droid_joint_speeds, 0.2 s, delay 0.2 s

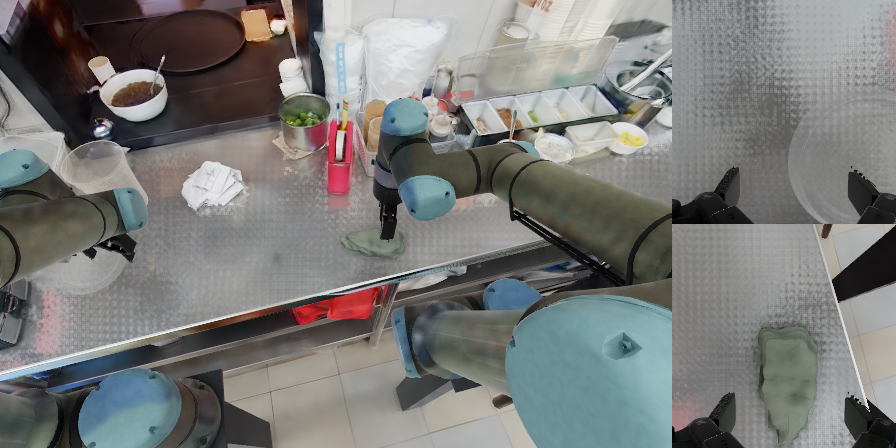R joints 88 -110 141 -122 -90 -74, 294 -186 104, -1 0 -100, -95 30 1, 87. L joints 91 -87 133 -137 -90 19, 387 452 50, -1 1 -100, 30 96 0, 88. Camera -123 32 808, 52 -13 -84, -24 -97 0

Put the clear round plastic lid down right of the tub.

[0.00, 0.00, 0.00, 0.00, 0.00, 0.00, 0.00, 0.02, 0.12, 0.06, -0.20, -0.02, 0.02, 0.49]
